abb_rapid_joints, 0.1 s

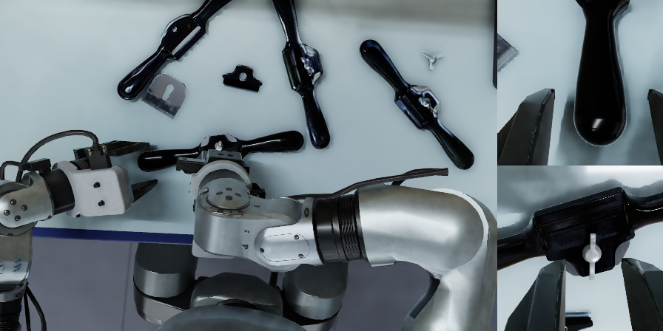R joints -95 -18 93 -19 -22 21 72, 171 56 50, 11 9 -99, -4 100 9, 24. L joints 21 41 13 -28 -4 12 -69, 141 145 32, 23 -72 -66, -95 -32 1, 42. Camera 313 54 704, -22 -5 -97, 18 -98 1
T_ROB_R: MoveAbsJ [-94.8,-17.5,93.1,-18.9,-21.9,20.5,72.3], vmax, fine, tool0;
T_ROB_R: g_MoveTo 24.2;
T_ROB_L: MoveAbsJ [20.6,41.1,13.1,-28.5,-3.7,11.7,-69.3], vmax, fine, tool0;
T_ROB_L: g_MoveTo 42.3;

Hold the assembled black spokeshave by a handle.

T_ROB_R: MoveAbsJ [-92.9,-17.0,96.1,-19.1,-26.0,23.3,69.6], vmax, fine, tool0;
T_ROB_R: g_MoveTo 23.5;
T_ROB_L: MoveAbsJ [19.2,39.8,9.3,-24.2,-0.7,8.7,-67.5], vmax, fine, tool0;
T_ROB_L: g_MoveTo 41.9;
